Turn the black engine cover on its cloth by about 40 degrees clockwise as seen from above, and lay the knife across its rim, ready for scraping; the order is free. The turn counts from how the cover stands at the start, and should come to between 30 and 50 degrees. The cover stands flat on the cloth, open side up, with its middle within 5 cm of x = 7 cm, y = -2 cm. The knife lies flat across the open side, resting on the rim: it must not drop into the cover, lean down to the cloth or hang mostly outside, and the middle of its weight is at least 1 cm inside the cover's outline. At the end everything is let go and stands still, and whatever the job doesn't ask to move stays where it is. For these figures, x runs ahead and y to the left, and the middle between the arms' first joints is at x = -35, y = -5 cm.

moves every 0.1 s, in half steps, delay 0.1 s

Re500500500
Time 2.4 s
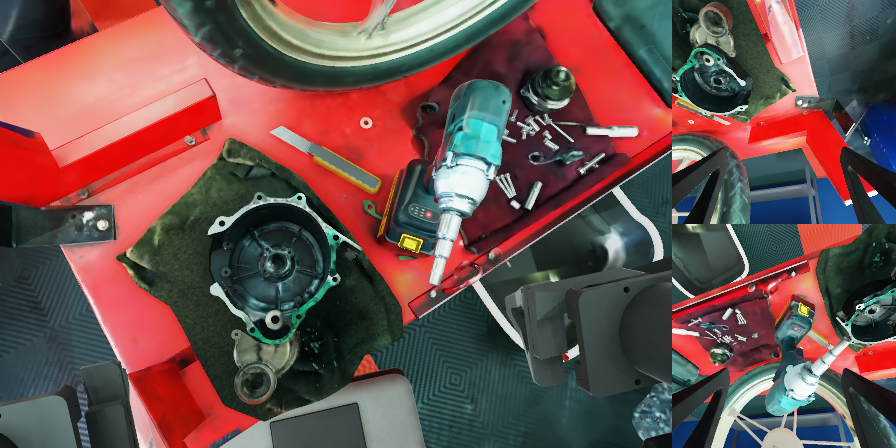C575 R554594259496595531402503480089e626557198 L460592241492595531402499479089e417557156

R501502502498502501500e500502500
R503500505497506504500e502502499
R505498513496510509500e502502499
R507496517495512512500e504502498
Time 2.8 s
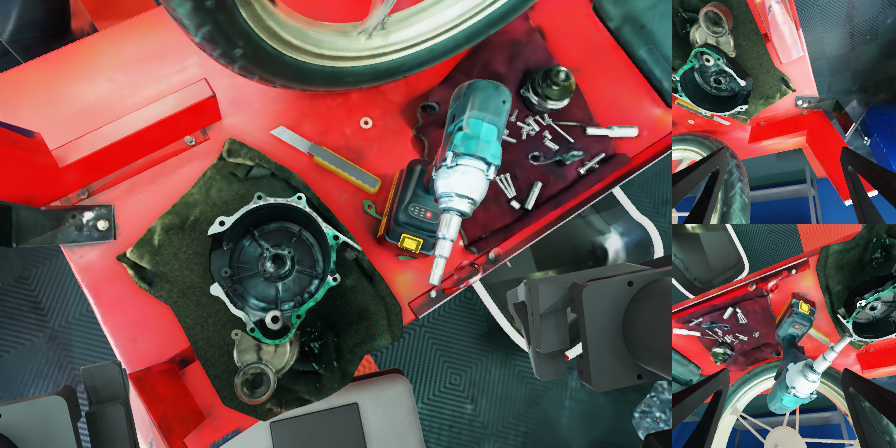C575 R555594260496596529401501483089e627557198 L460592241492595531402499479089e417557156

R509488525497516515500e504504498
R510484531495520516500e504504498
R513484536494522519500e503504501
R512484539493522522500e504508500
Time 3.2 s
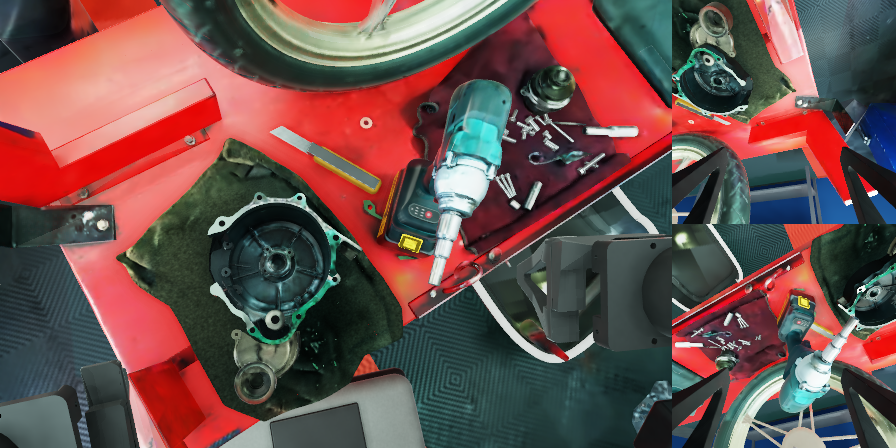C575 R557592265490596527401491496089e627558199 L460592241492595531402499479089e417557156

R512484539494524526500e504510498
R512476544494526528500e503512501
R511476546493528529500e503514501
R510476549494528531500e501516506
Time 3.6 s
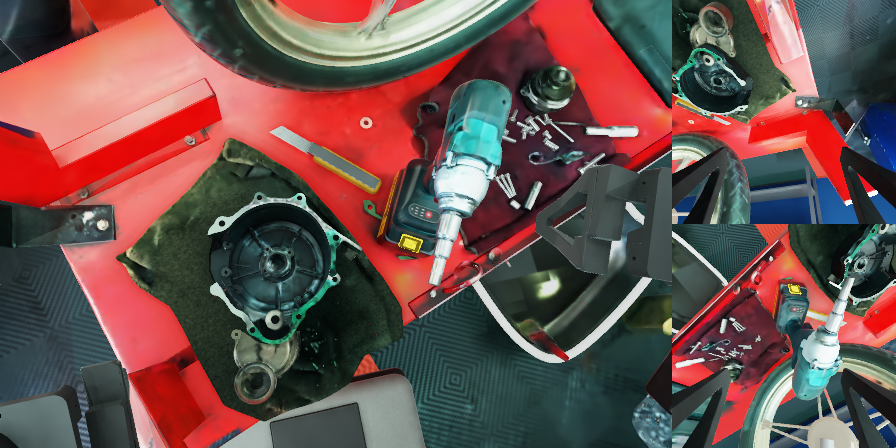C575 R559590273477595522405474515089e628560199 L460592241492595531402499479089e417557156

R508472553495528532500e499516507
R506474554492528536500e498518510
R501476554490528537500e496518514
R497476554490526537500e493518517
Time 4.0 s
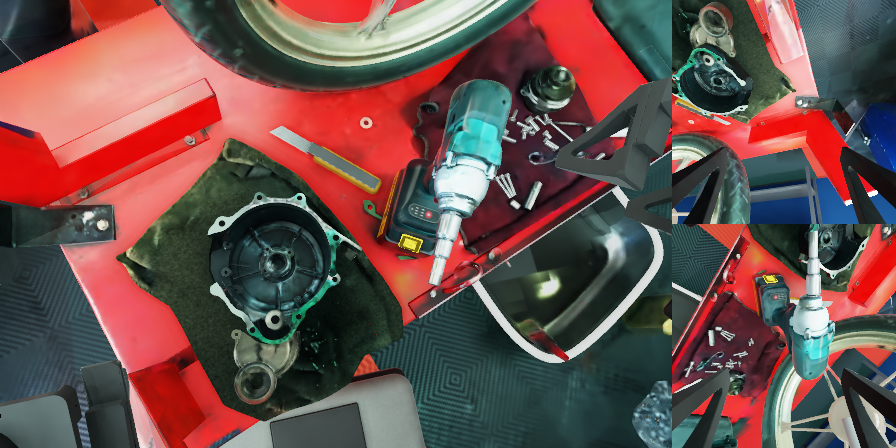C575 R560586283460589522418455535089e627563201 L460592241492595531402499479089e417557156

R489478551489524535500e491518521
R482480551488522536500e488518524
R473482551486520537500e486518530
R463484549486518537500e482516534
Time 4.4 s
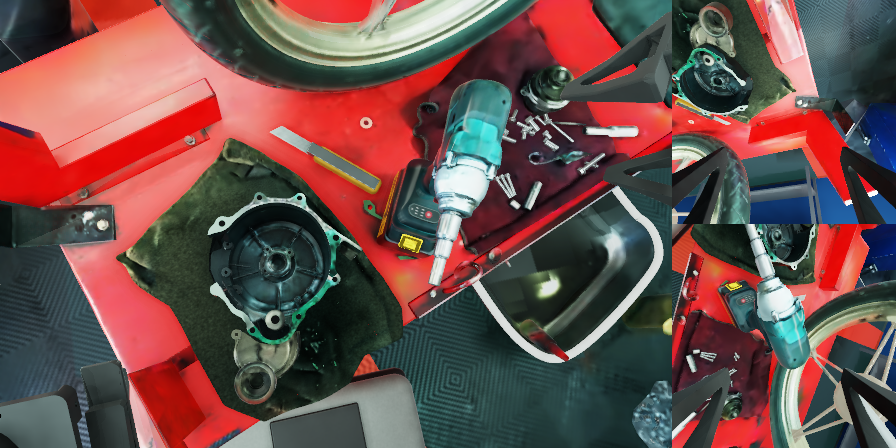C575 R556584292442579519438442553089e625566206 L460592241492595531402499479089e417557156

R451484544484514534500e480514538
R439486539483510532500e477510542
R429488533482508530500e473506544
R418492525480506526500e470504546
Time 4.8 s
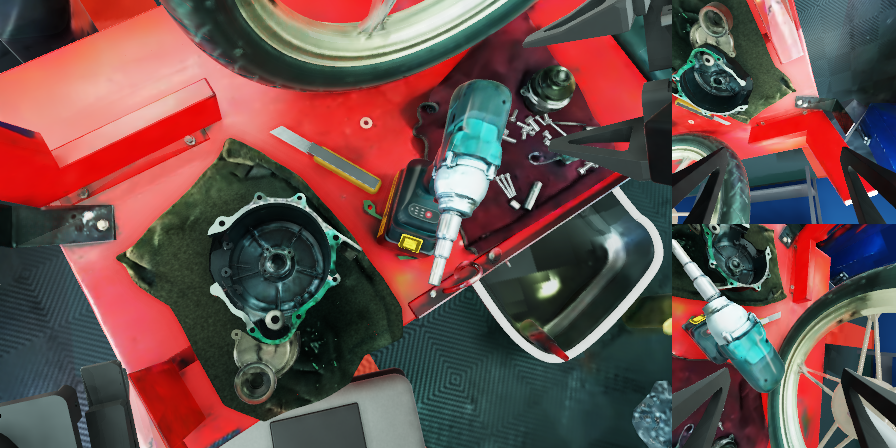C575 R545584299427567514456439566089e621568213 L460592241492595531402499479089e417557156

R407496518479502520500e466500547
R397498507479500516500e463494549
R393498498480496513500e461488550
R389502487481494508500e458484549
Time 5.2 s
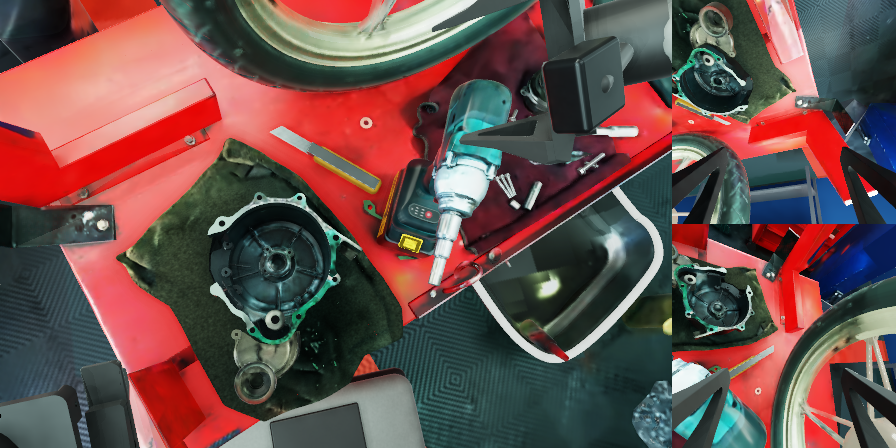C575 R525586299420560502462447576089e614567222 L460592241492595531402499479089e417557156

R388510478481494503500e457480548
R390516464485490497500e456474544
R397524455486490491500e455470542
R405530449488490486500e453466539
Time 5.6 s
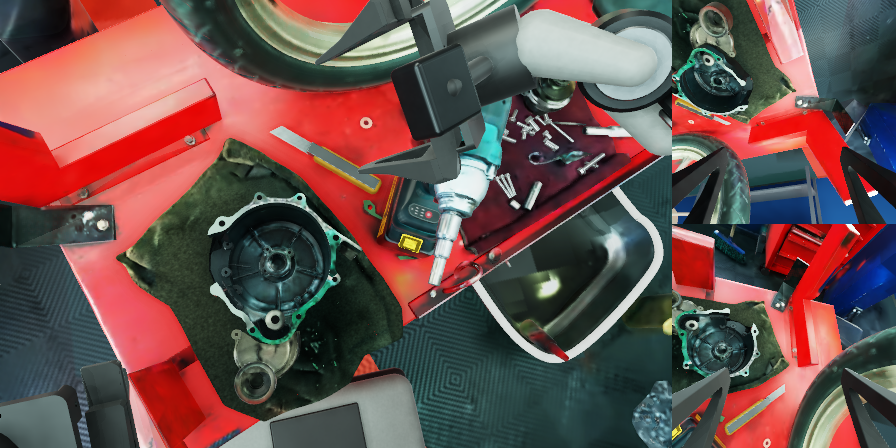C575 R504592291422562488456460580089e605562231 L460592241492595531402499479089e417557156

R413536444491488482500e452464537
R428544441493488479500e452460533
R441548441496490475500e454458529
R457554441499490473500e454458525
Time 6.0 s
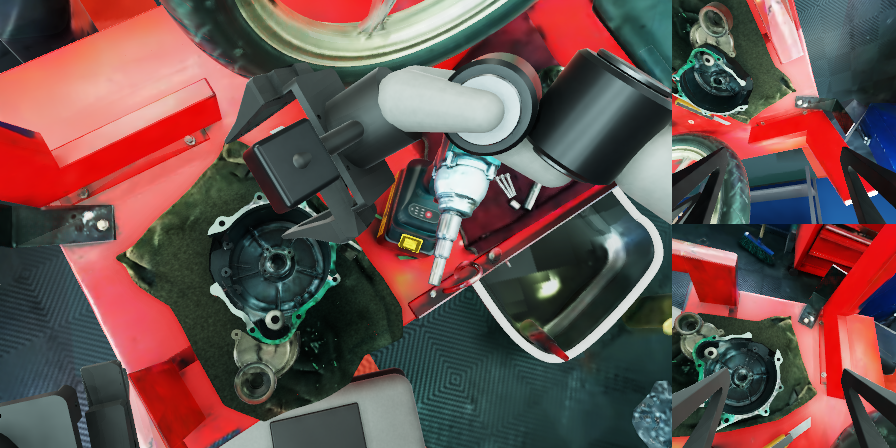C575 R490603278434572477444474579089e596555237 L460592241492595531402499479089e417557156

R472558447503490471500e456456519
R488560452505492470500e457456516
R502558461508492468500e459458513
R514556470511492469500e462460509
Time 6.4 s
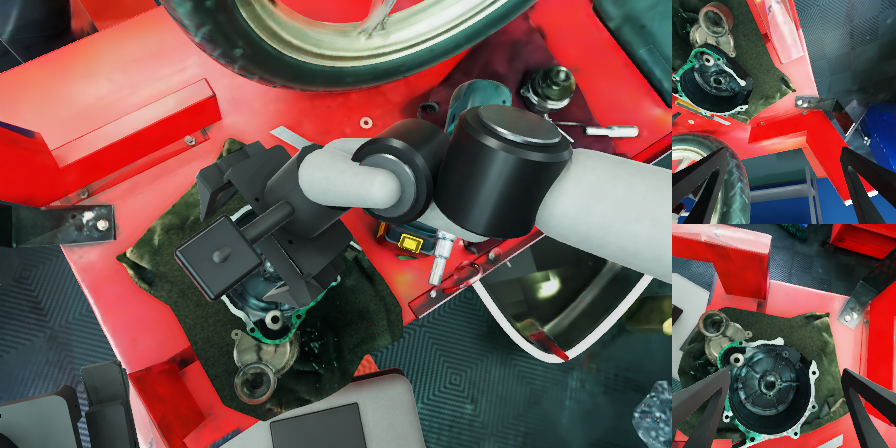C575 R488616267453584474435487575089e588547241 L460592241492595531402499479089e417557156

R523556479512494471500e463462506
R531552486512494471500e466462504
R536544492513496473500e470466503
R535536497514496475500e473468501
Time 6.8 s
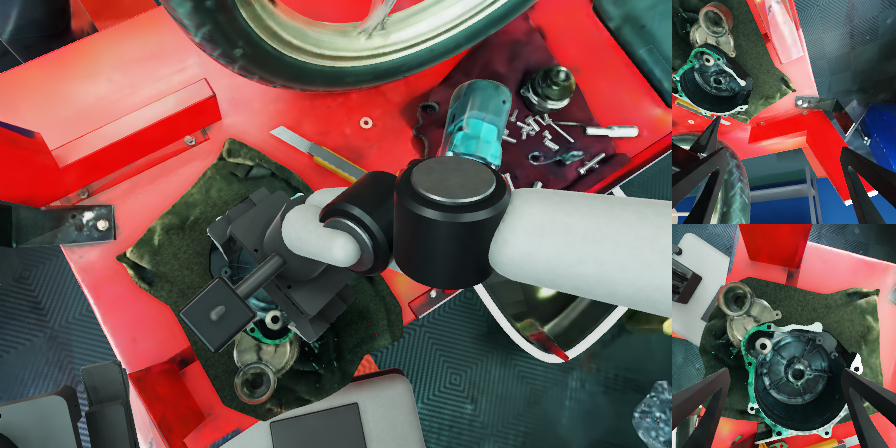C575 R494627262473594478430497572089e582540242 L460592241492595531402499479089e417557156

R538532503513496477500e475472500
R535526506512496480500e479476500
R532520510512498484500e483480498
R525516509510498488500e486484499
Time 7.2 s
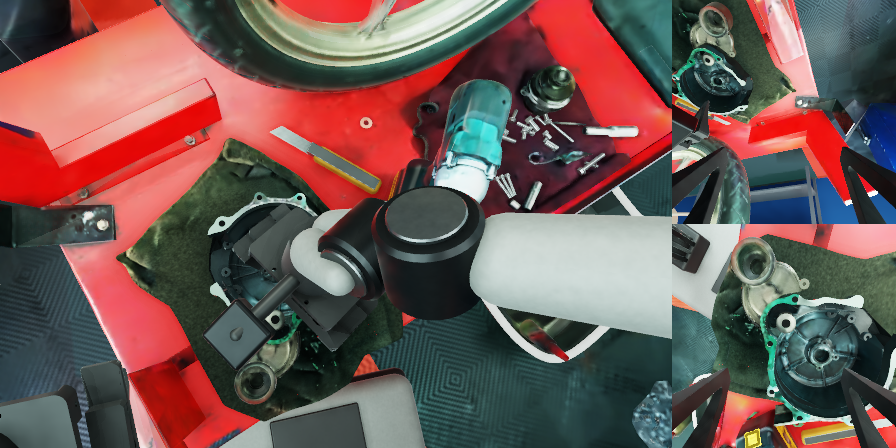C575 R502633262488598485429502570089e578535241 L460592241492595531402499479089e417557156

R518512508507498492500e488490499
R508506507504498495500e493494499
R502502504e496498500
hold
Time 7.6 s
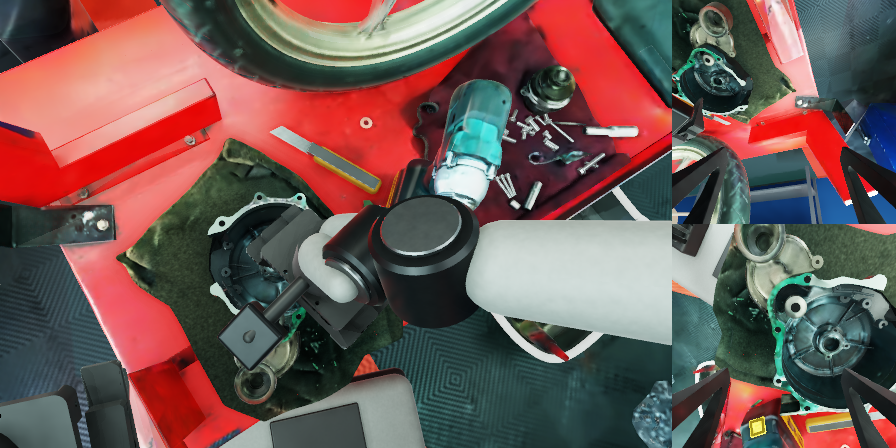C575 R505634263492599487428503570089e577533241 L460592241492595531402499479089e417557156

hold
hold
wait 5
R505522497509498495473
R512542496518496491473
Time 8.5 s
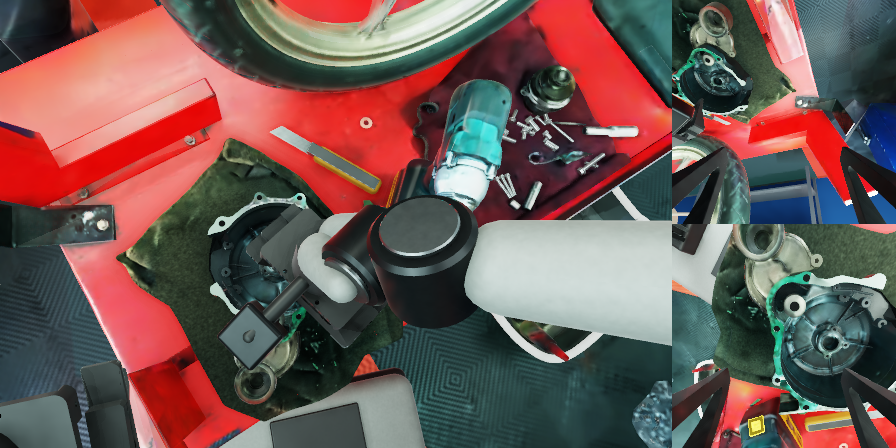C575 R506635264493599491428502569078e575534242 L460592241492595531402499479089e417557156

R512556489517494489460
R504556486513494491477
R499536489507496496489
R498532496502500499496
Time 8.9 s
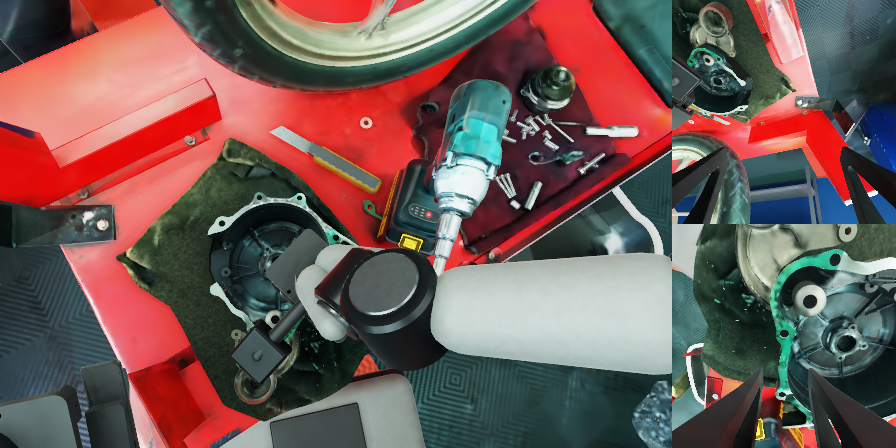C575 R508646262500600500426500567036e572537243 L460592241492595531402499479089e417557156

R500532500
R500532500
R500520491498500501468
R498506496500500500468
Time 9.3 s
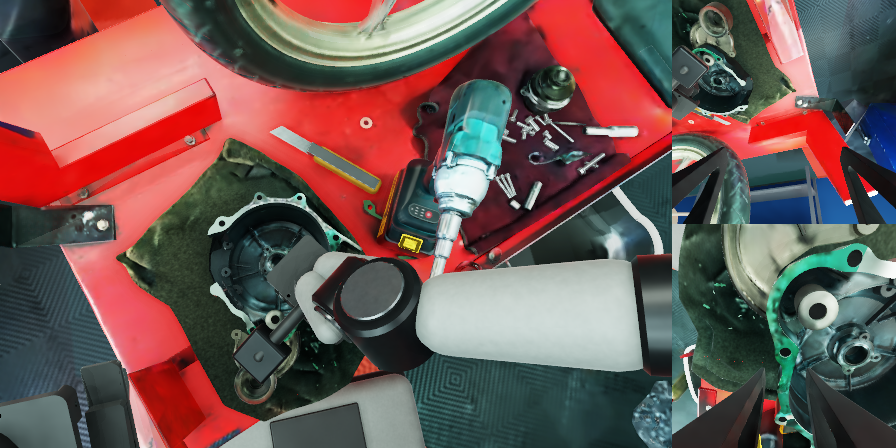C575 R508651263500600501426499568018e571541243 L460592241492595531402499479089e417557156

R499500498500500500482
R499500498500500500491
R499500498500500500491
R499500498500500500491
R499490498
R499478498
R502470499
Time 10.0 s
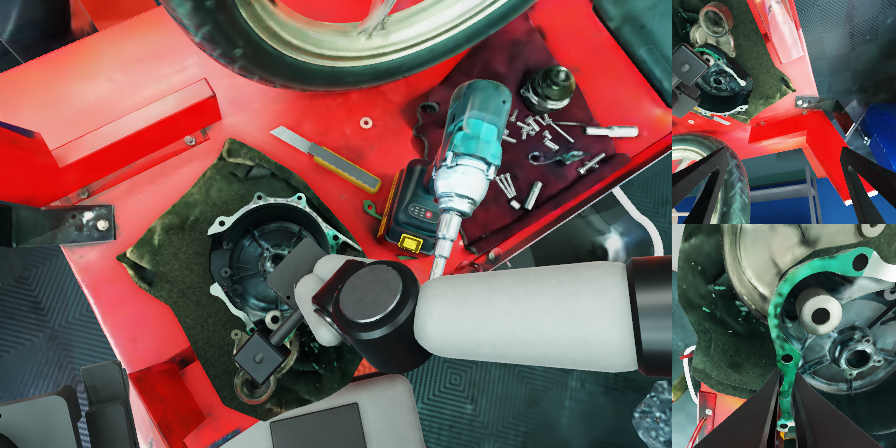C575 R508650262500600501426500567010e571541243 L460592241492595531402499479089e417557156

R496464500
R498474505
R495482507
R493486508
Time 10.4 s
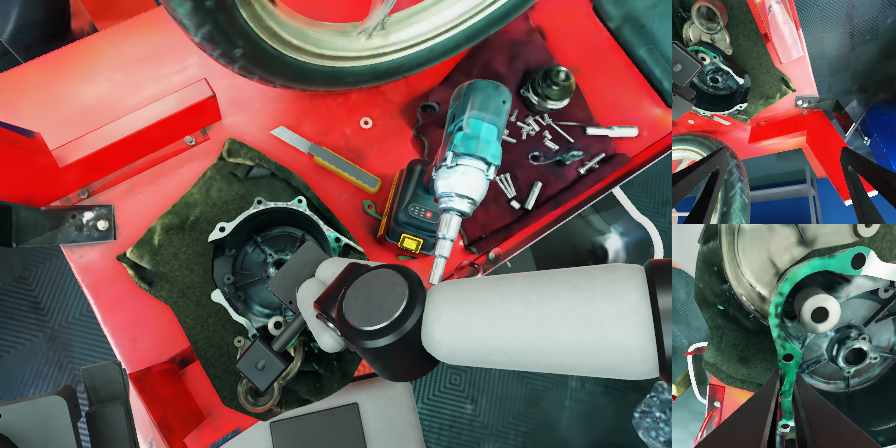C575 R509648261501600500426501567010e571539243 L460592241492595531402499479089e417557156

R492486506
R492486506
R490486507
R492488506
R495492503
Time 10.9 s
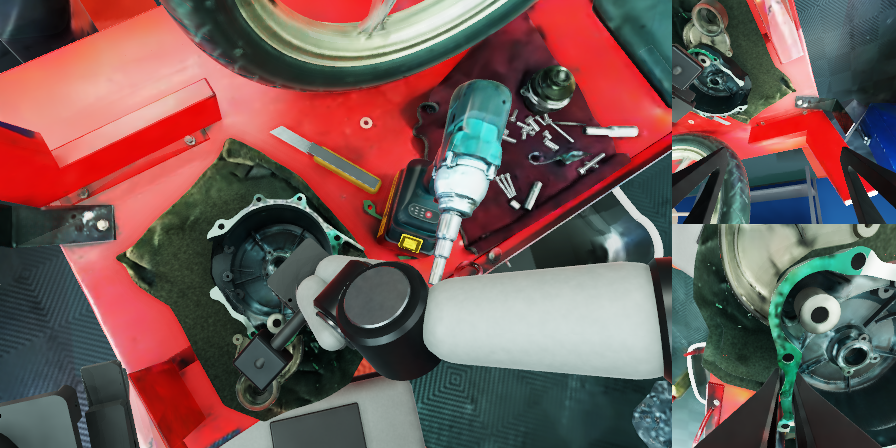C575 R508646262500600501426500567010e571538243 L460592241492595531402499479089e417557156

hold
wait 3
R495500498500510500491
R490500498500522500491
R485502497500530500491
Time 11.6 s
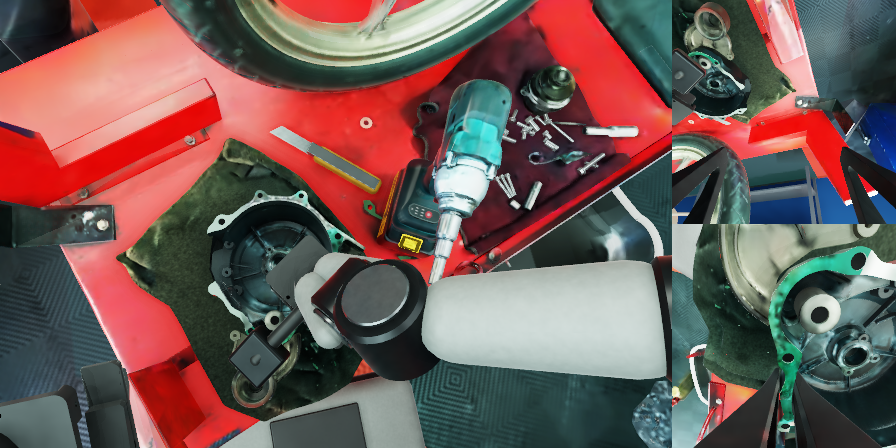C575 R508646263501600501432501573010e571539243 L460592241492595531402499479089e417557156

R480504492501532502491
R472504490499532503491
R470504491499532503491
R475504495501534502491
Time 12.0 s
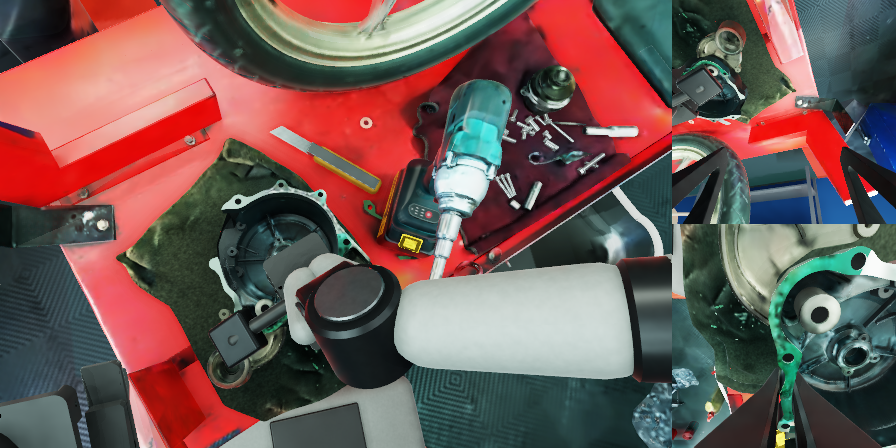C575 R505645262501600499451501587010e570544244 L460592241492595531402499479089e417557156

R477506499503534501491
R479510502503534501491
R477514503501534502491
R477516503500530500491
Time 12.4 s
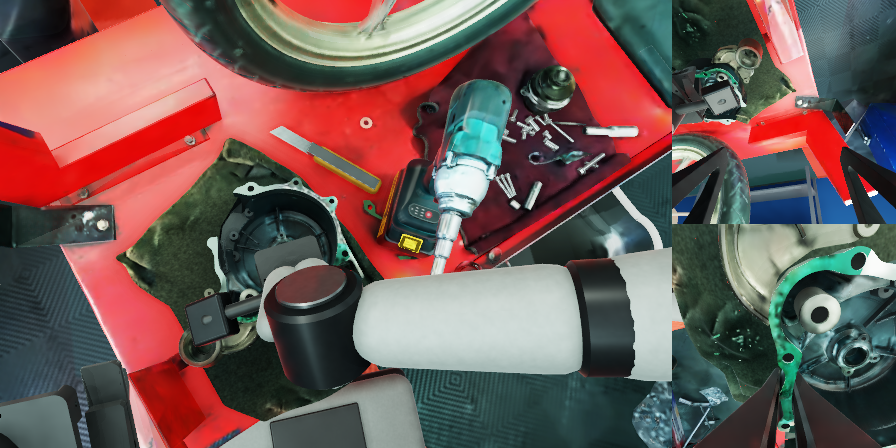C575 R501646262500600500475500597010e567551245 L460592241492595531402499479089e417557156

R480518501500524500491
R483514498500516500491
R489514497501508502491
R492514498
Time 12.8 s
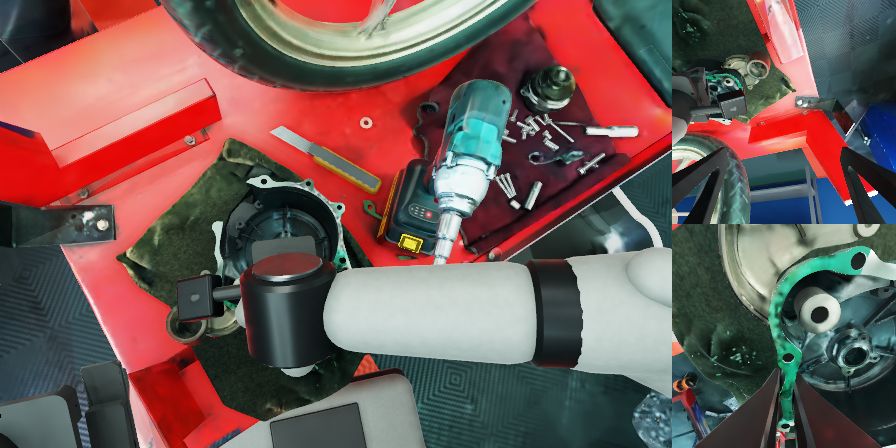C575 R499649263501600499488501599010e565558245 L460592241492595531402499479089e417557156

R496516500
R497518499
R499520498e487502500
R500518496501498497523e488500499
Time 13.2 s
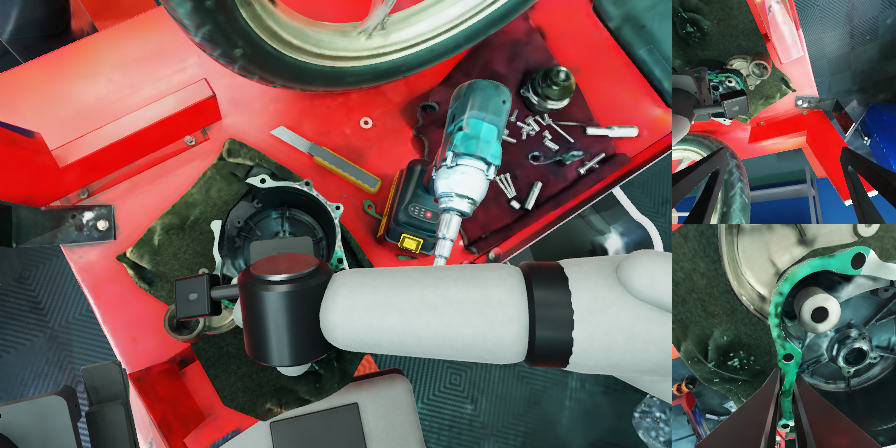C575 R498650264499600501489499599010e565559245 L460592241492595531402499479089e417557156

R502514490498498496523
R502510490499498498519
R506512490
R509514491
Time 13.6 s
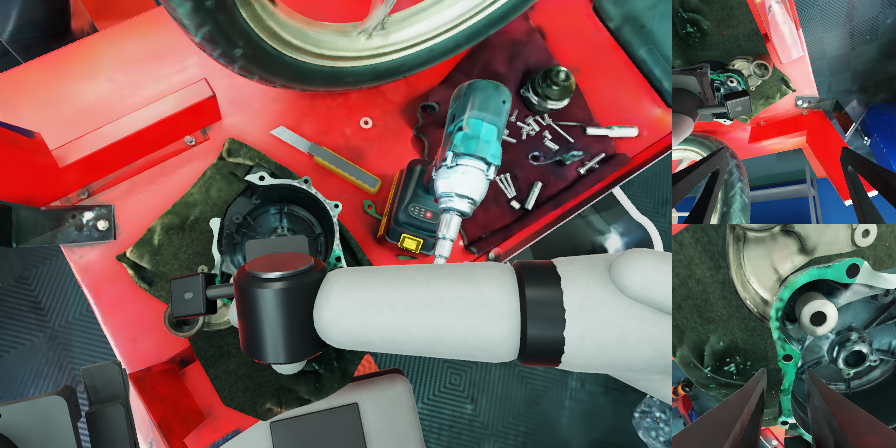C575 R497650264499600502488498599030e564559245 L460592241492595531402499479089e417557156

R506514490
R505510493
R504506498
R504504498
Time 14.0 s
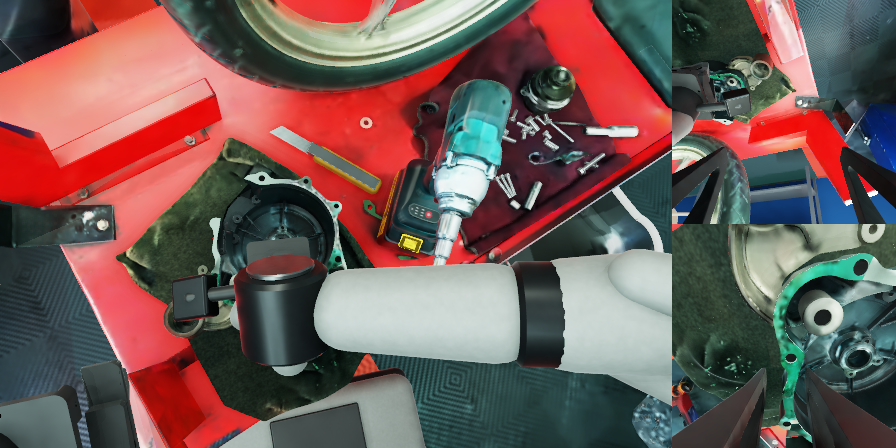C575 R498650264500600502487498599030e564559245 L460592241492595531402499479089e417557156

R502504499
hold
hold
hold
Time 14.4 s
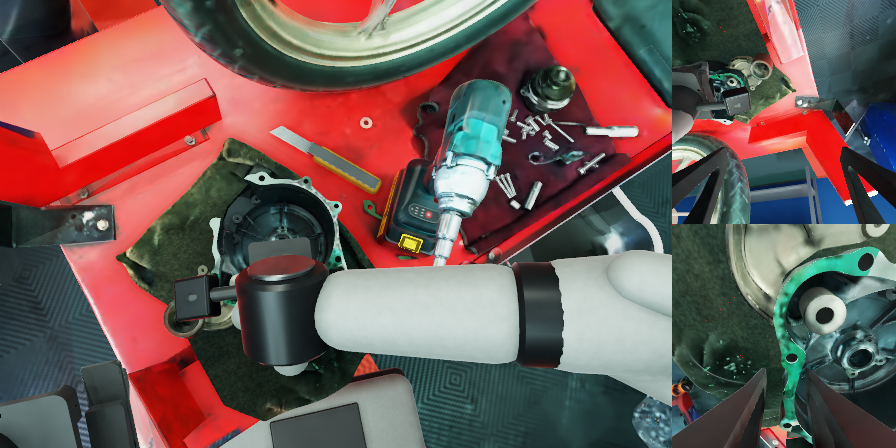C575 R498651264500600501488499599030e564559245 L460592241492595531402499479089e417557156

hold
R499472498
R499444498
R506422511500504500500
R515416533500512500500
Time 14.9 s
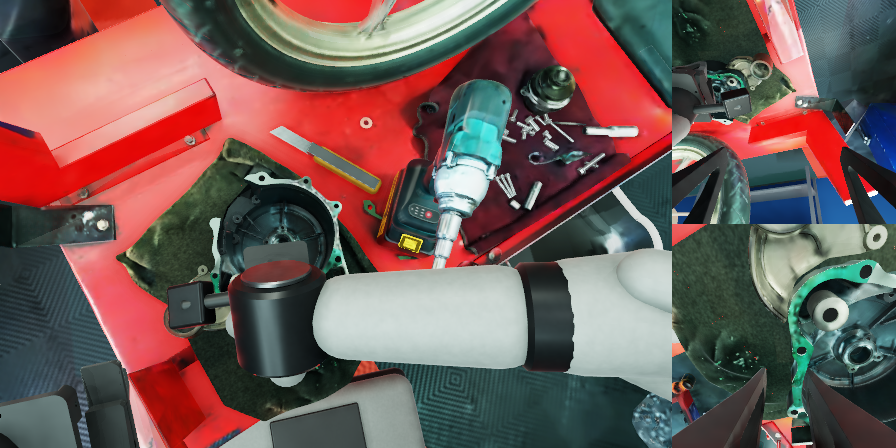C575 R497643263500600501487499599030e565556245 L460592241492595531402499479089e417557156

R530452552502520499507
R537488560502526499507
R538508554501526497500e507492501
R543514554501526497506e503492501
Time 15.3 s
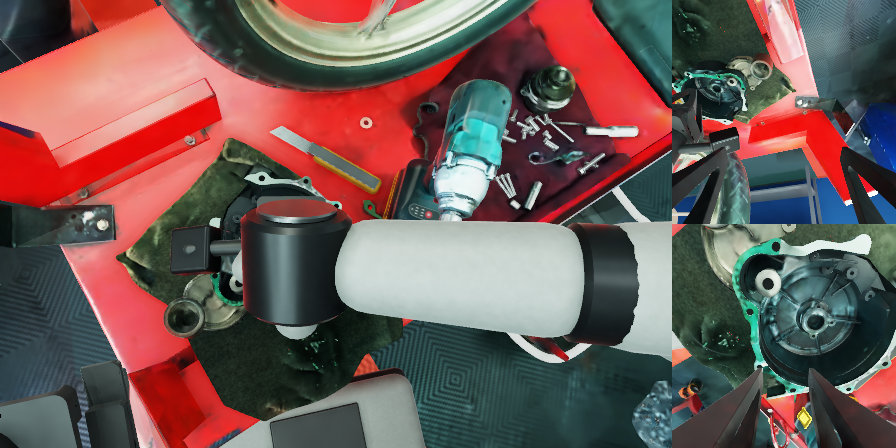C575 R503637273501600502502498600036e567551246 L460592241492595531402499479089e417557156

R536508563504524500505
R529500566505524502500
R532504564503526501506
R537512564502526499506
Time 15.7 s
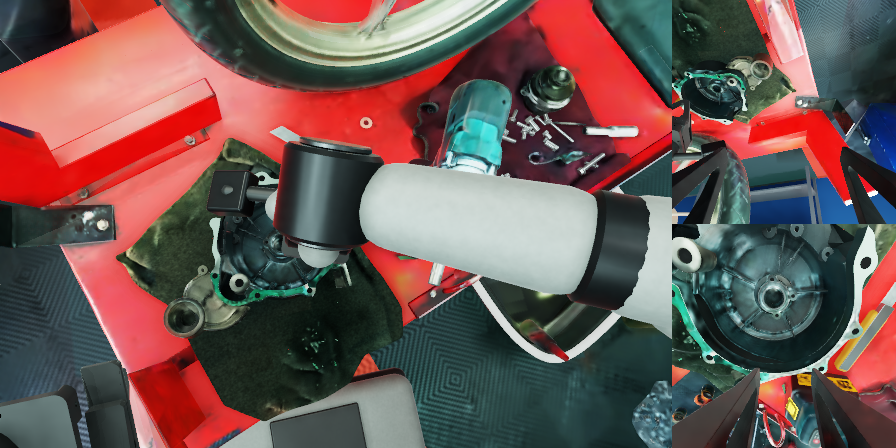C575 R509639286502600505519495598042e567551246 L460592241492595531402499479089e417557156

R531512558502524499500
R523508556503522501505
R518506551502522504505
R521508548501520502500
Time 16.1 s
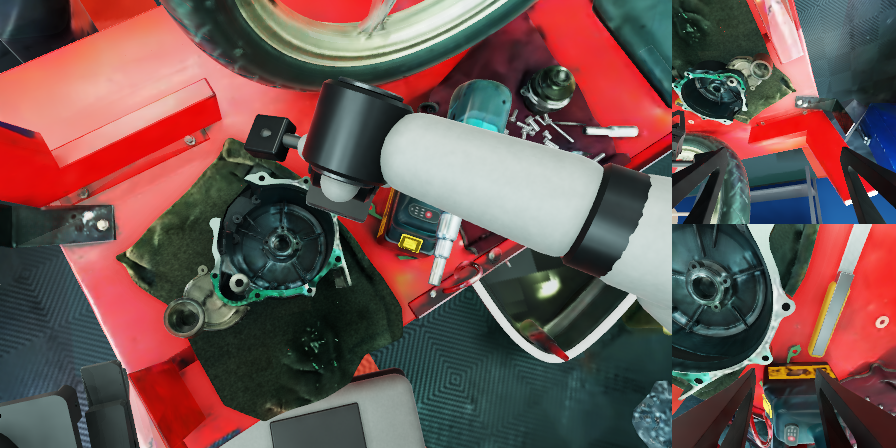C575 R517641298504600507535492593049e565552246 L460592241492595531402499479089e417557156

R516506534501514502500e480494501
R506504524501510502505e480492501
R503500523501510502505
R505496527503508501500
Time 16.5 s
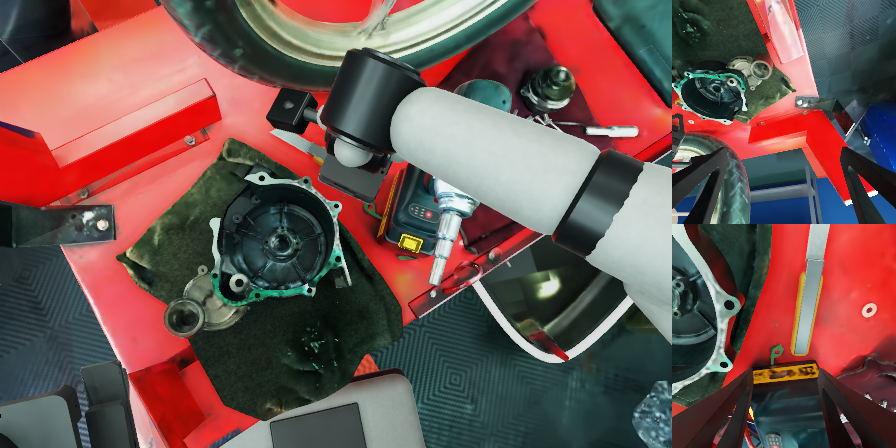C575 R521643303505600506544492590053e562553247 L460592241492595531402499479089e417557156

R503496523503506501500
R500498513501506502500
R498498513
R500498513501504502500
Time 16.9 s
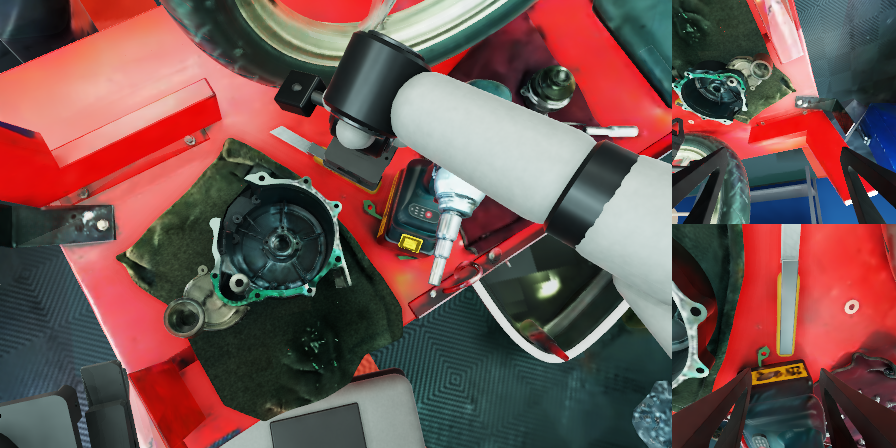C575 R522643307506600508547490588054e559553247 L460592241492595531402499479089e417557156

R502498512
R499498512501504502500
R498498508
R497498506
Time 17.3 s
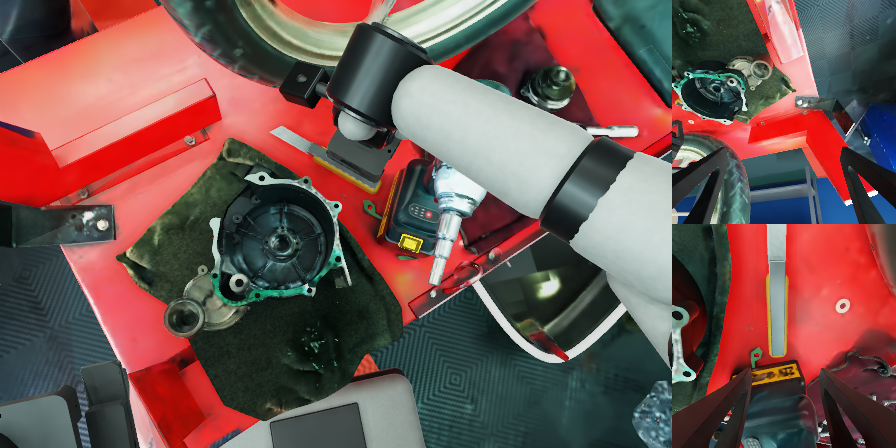C575 R523643309506599509549489586054e558553247 L460592241492595531402499479089e417557156

R496498502
R496498500
R496498500
R496498500
R496498500
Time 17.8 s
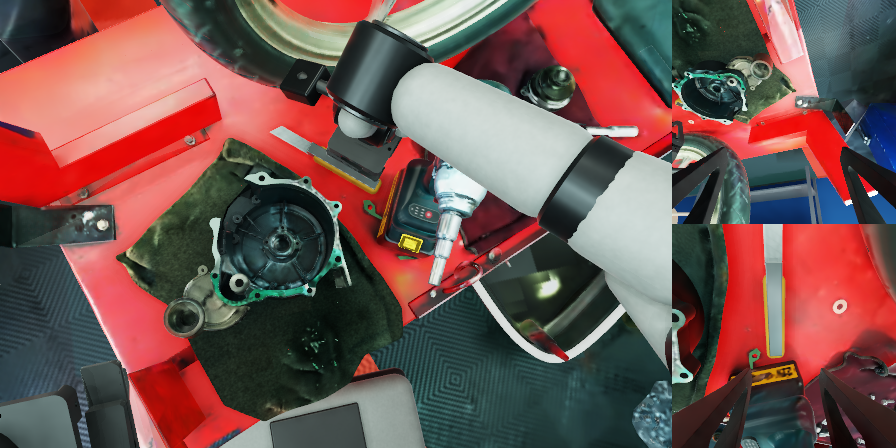C575 R523643310506599509549490586054e557553247 L460592241492595531402499479089e417557156

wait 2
R496530497498502501496
R494560497
R495560491
R495562487
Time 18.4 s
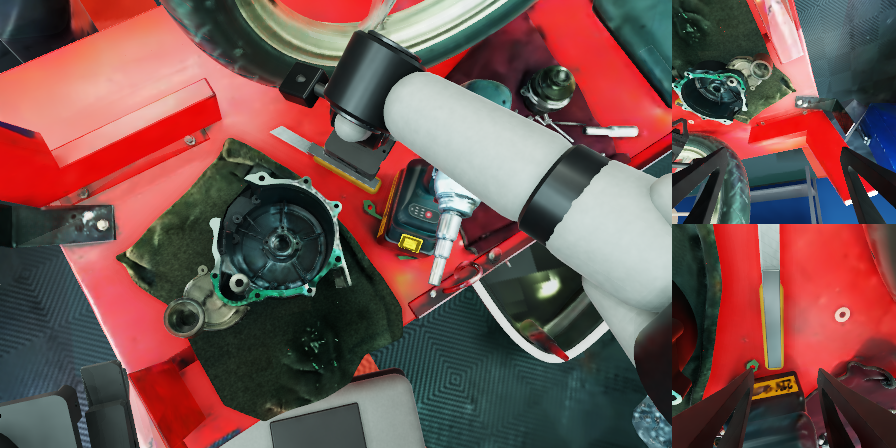C575 R522651309506600507550491586050e554557246 L460592241492595531402499479089e417557156

R494562494
R498544496
R496544488498500501493
R496542497500500500493
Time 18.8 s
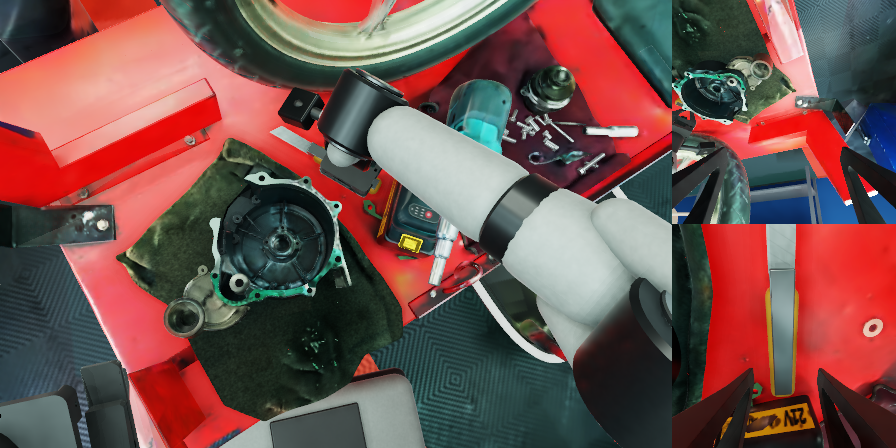C575 R521660309505600508550491586047e549562245 L460592241492595531402499479089e417557156

R502538499
R498524492499498498485
R494508494500498500492
R500500500500500500485
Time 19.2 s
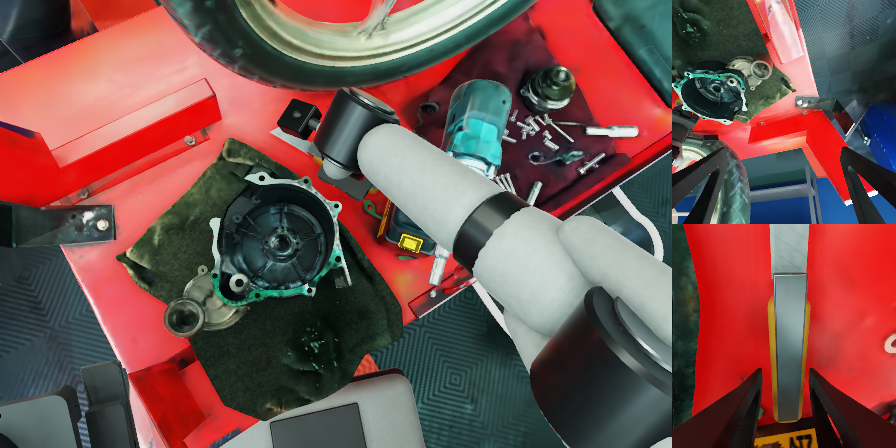C575 R521664309505600508550491586030e545564244 L460592241492595531402499479089e417557156

R502500499500500500485
R503500501500500500485
R503500501502500499486
R501500502502500499492
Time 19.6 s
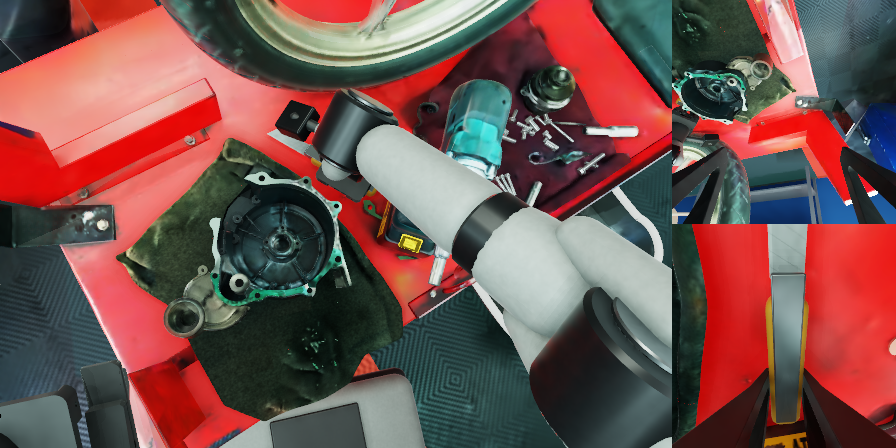C575 R521664308505600507550491586024e545564244 L460592241492595531402499479089e417557156

R503500501500500500492
R503486501500500500492
R503472501
R505460504
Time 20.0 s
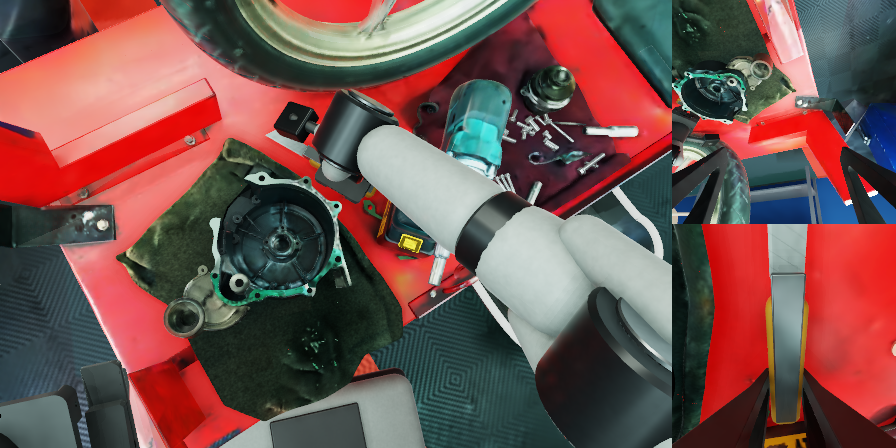C575 R520663307503600507550493587024e547563245 L460592241492595531402499479089e417557156

R507452510
R508470507
R507488505
R505500502
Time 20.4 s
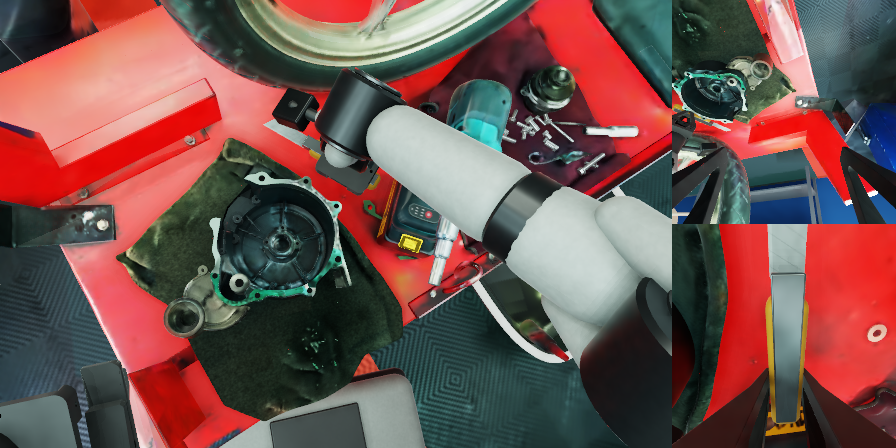C575 R520657309504600508550491586024e551560245 L460592241492595531402499479089e417557156

R504500500
R504500500
R504500500
hold
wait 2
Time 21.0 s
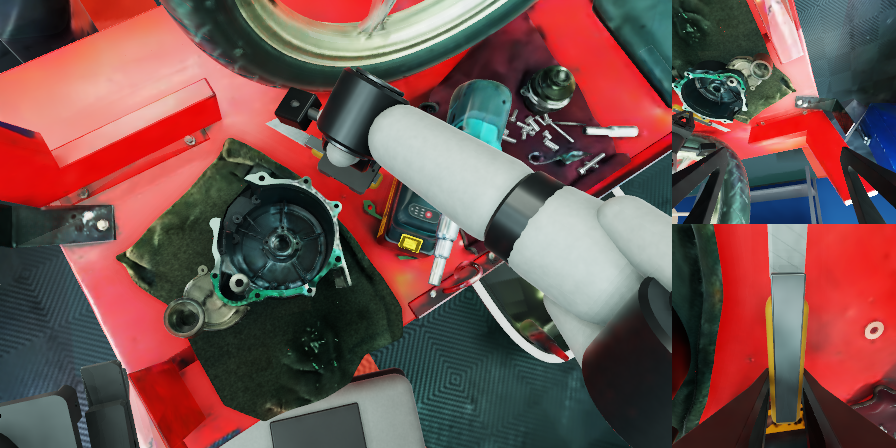C575 R521657309504600508550491586024e552559246 L460592241492595531402499479089e417557156

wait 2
R500472500
R500444500
R500408509
R505388513
R495416491503490496490
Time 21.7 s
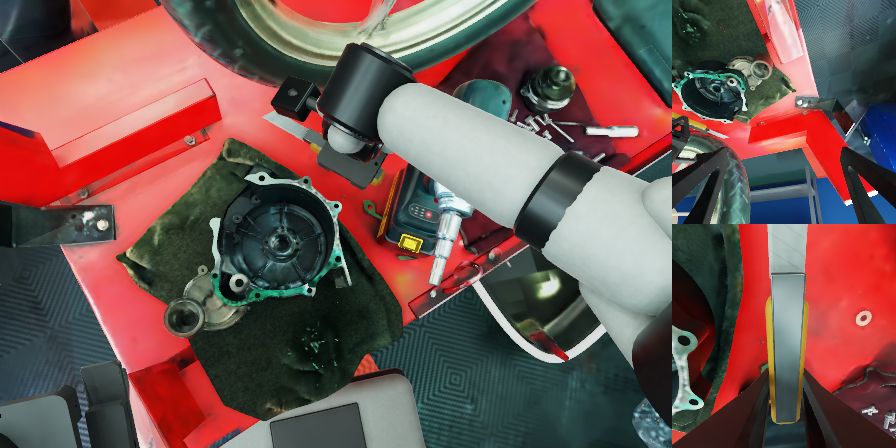C575 R520643307504600507550492586024e557554246 L460592241492595531402499479089e417557156

R486450469503478496490
R471484445499470498490
R471500438498468496490
R484500466501480497490
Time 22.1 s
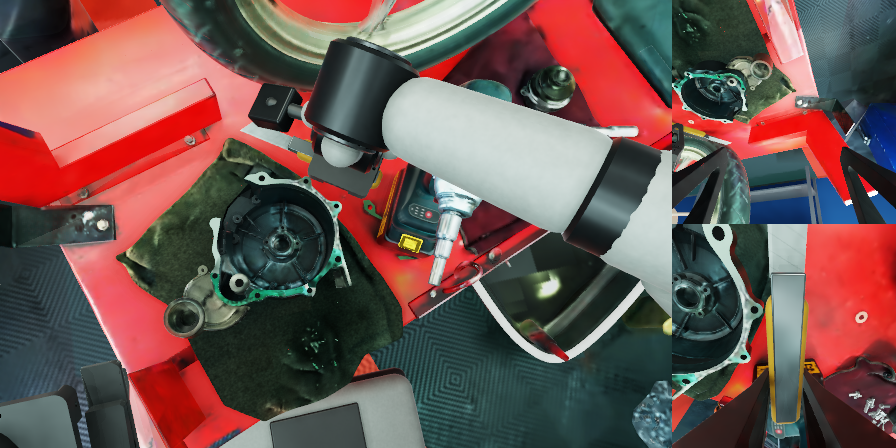C575 R515638298505600507532491594024e563548246 L460592241492595531402499479089e417557156

R478496467502480499490
R473498458502474499490
R477500460500478500490
R477500469500480500490
